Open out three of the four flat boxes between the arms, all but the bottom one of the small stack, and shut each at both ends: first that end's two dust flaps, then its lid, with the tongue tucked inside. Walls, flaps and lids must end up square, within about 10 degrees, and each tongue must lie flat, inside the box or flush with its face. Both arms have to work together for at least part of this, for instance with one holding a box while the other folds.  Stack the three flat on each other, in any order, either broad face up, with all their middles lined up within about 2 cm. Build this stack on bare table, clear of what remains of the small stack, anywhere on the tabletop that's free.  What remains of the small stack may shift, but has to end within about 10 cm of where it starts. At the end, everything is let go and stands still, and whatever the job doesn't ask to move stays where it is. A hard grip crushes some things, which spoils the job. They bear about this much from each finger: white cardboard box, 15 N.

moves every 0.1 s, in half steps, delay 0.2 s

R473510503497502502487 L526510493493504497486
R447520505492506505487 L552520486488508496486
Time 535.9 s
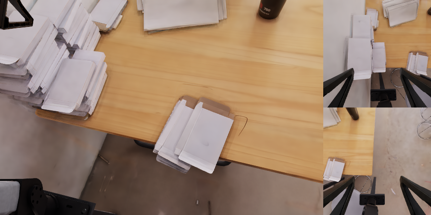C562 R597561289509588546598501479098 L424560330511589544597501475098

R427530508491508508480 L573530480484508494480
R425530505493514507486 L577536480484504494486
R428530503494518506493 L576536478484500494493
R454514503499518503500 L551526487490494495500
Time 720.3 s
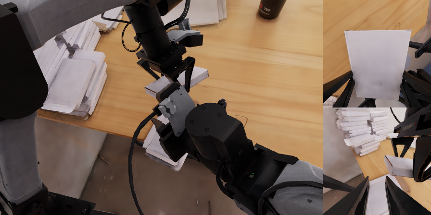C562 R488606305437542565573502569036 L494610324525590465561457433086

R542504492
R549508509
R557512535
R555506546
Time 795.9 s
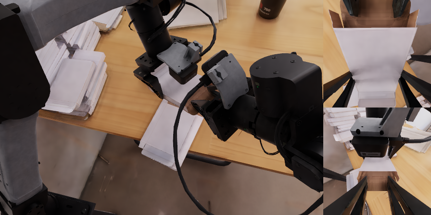C562 R509598311443554562573500568044 L497610325524592469424498435087

R508484495498502504533
R502476503500502504516
R498472508503502505508
R496480509503502505500
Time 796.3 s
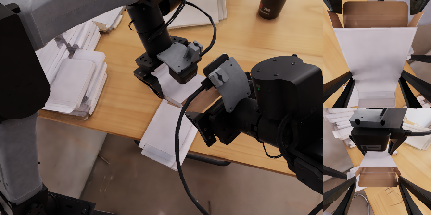C562 R510598309444556561573500568098 L497610325524592469424498435087

R496494509
R494502509
R492506510
R492504510500502504495
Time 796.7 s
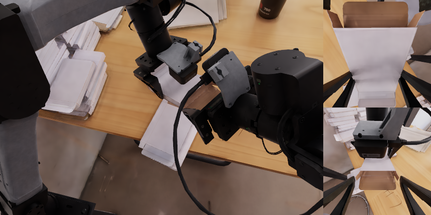C562 R510597310443555561573500568098 L497610325524592469424498435087

R490502511500502504495
R494500509
R497496507
R498494504
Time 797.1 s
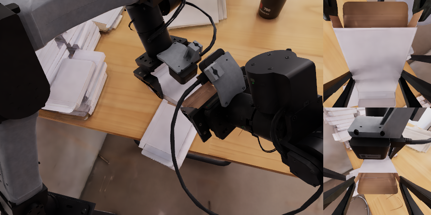C562 R509598312443555561573500568094 L497610325524592469424498435087

R498494504
R498494504
R498494504
hold
hold
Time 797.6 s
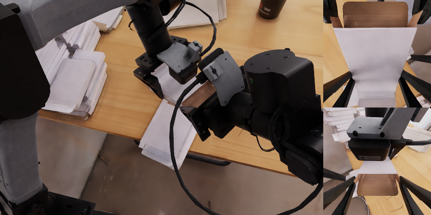C562 R508598312443555561573500568094 L497610325524592469424498435087

hold
hold
hold
R500500500500500500495
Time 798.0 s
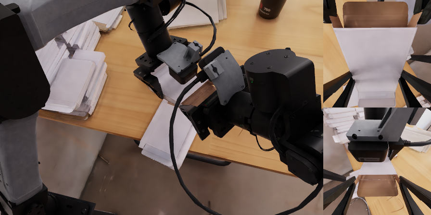C562 R508598312443554562574501567094 L497610325524592469424498435087

R500500500500500500495
R500500500500500500494
R500500500500500500494
R500500500500498500494
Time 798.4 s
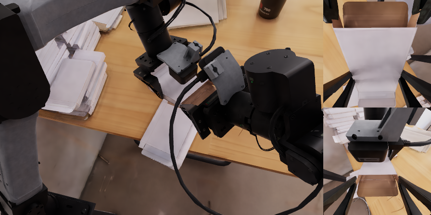C562 R508598312443554562574501567088 L497610325524592469424498435087

R499500498500498500494
R500500500500498500494
R500500500500500500494
R500500500500500500494
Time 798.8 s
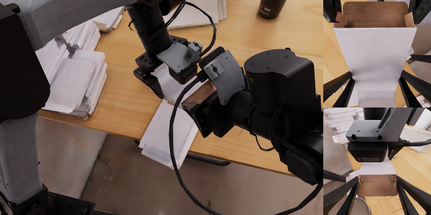C562 R508598312443554562574501567080 L497610325524592469424498434087

R500500500500500500494
R500500500500500500494
R500500500500500500494
R500500500500500500494
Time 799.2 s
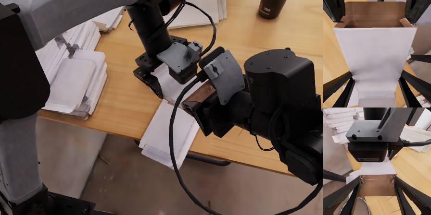C562 R508598312443554562574501567071 L497610325524592469424498434087

R500500500500500500494
R500500500500500500495
hold
hold
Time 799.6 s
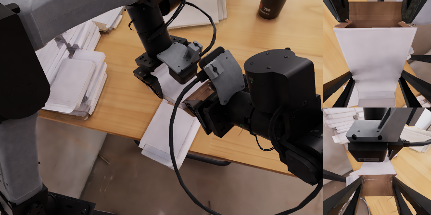C562 R508598312443554562574501567062 L497610325524592469424498434087

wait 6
R501502502
R499502503
R498504504
R496504505
R494504506
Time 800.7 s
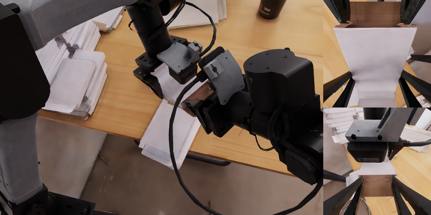C562 R508598313443554562574501567062 L497610325524592469424498434087

R494504506
R494504506
R496504505
R497504502 L502500496
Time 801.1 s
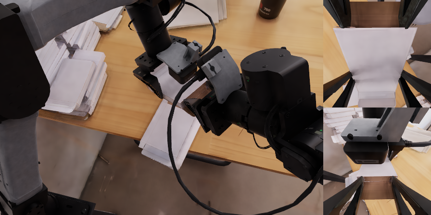C562 R507598314443554562574501567062 L497610326524592469425498434087

L502500496
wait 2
R503498493
R510494489
R524482471500500500537
R539470454500500500537
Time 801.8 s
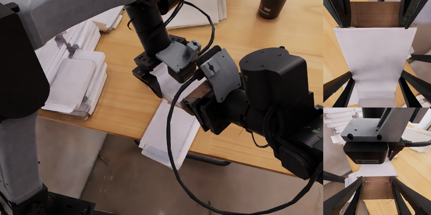C562 R507598314443554562574501567062 L497610326524592470425498434087

R543466452506500506518
R539480454511498510500
R537502458511498510500 L497502499489460516500
R535510459511496510500 L497502499475418532500
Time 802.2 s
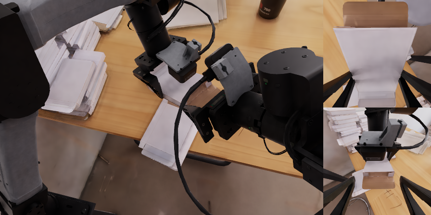C562 R511591309441548564574501567098 L497610326525591469425498434087

R526510470506496506500 L496502500466384543500
R518512477 L496502500460368549500
R513516483 L496502500457360551500
R512516485 L494502499456356554500
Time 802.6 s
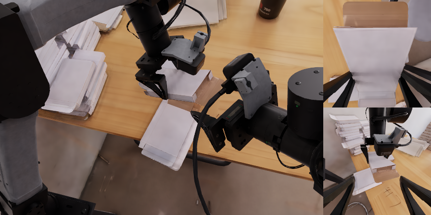C562 R514590306438542567574501568098 L497610326525591467454482413087

R513514487 L494502499454354555500
R513514487 L494502499454352555500
R510512489 L497502499454352555500
R505508492 L497502499454352555500
